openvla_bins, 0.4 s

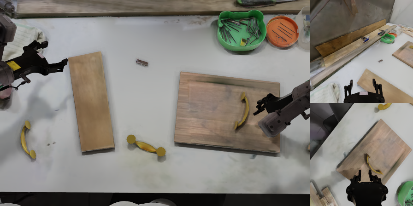R 294 37 800, -35 35 87, -57 -81 10, 26. L -274 -132 787, 55 -43 72, 74 65 -17, 71. Camera 866, -3 -26 -97

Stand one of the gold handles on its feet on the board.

119 125 133 136 123 83 89 128 128 128 128 128 128 255
